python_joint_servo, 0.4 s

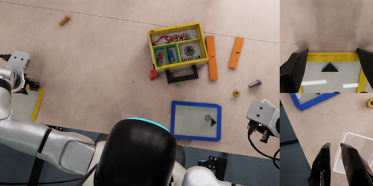R joints -65 -105 74 1 34 1 69, 215 -287 99, 3 26 -97, 99 -16 -1, 15. L joints -15 104 -53 17 -88 36 -24, 137 407 13, 15 1 -99, 6 -100 -1, 66. Camera 56 7 920, 17 6 -98, 30 -95 0
right.servo_j([-1.136, -1.824, 1.294, 0.018, 0.590, 0.024, 1.204])
right.gripper.move(0.015)
left.servo_j([-0.258, 1.816, -0.917, 0.303, -1.528, 0.622, -0.414])
left.gripper.move(0.066)

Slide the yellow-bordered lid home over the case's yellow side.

left.servo_j([-0.295, 1.945, -0.906, 0.241, -1.544, 0.721, -0.482])
left.gripper.move(0.067)
